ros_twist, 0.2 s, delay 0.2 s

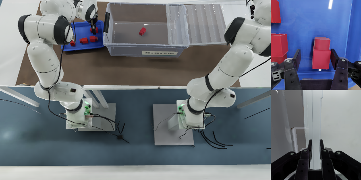R 548 -793 239, -1 -9 -100, 0 -100 9, 17. L 598 330 29, 4 13 -99, 99 15 5, 60. Camera -306 4 1070, 36 -1 -93, 1 -100 1

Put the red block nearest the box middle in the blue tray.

right_twist: {linear: {x: 0.000, y: 0.000, z: 0.000}, angular: {x: 0.00, y: 0.00, z: 0.00}}
right_gripper: {position: 0.000}
left_twist: {linear: {x: -0.004, y: -0.035, z: 0.169}, angular: {x: 0.00, y: 0.00, z: 0.00}}
left_gripper: {position: 0.059}
